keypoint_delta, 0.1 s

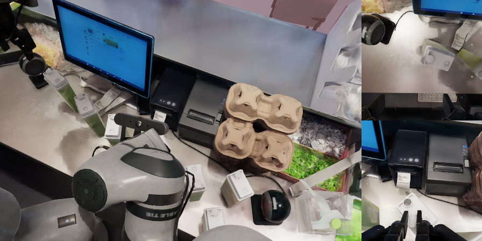R -77 679 272, 19 81 56, 96 -3 -28, 17. L -495 601 527, -8 98 -18, 92 0 -40, 89. Camera 906, 0 89 45, 100 0 0

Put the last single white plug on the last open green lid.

R492490506511499498479501507 L500500500
